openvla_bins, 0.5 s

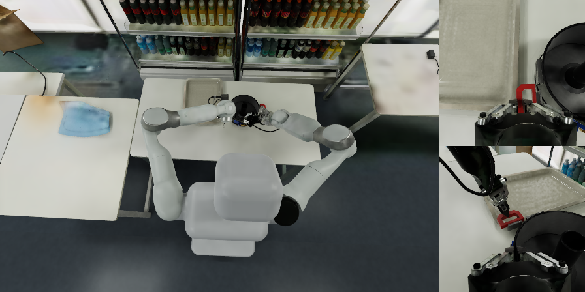R 118 -163 1347, -71 -6 71, 37 -88 30, 6. L 25 -182 1356, -1 -1 100, 100 -5 1, 11. Camera 1303, -1 -32 -95

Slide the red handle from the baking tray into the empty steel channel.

128 128 128 128 128 128 0 129 121 131 128 128 132 0
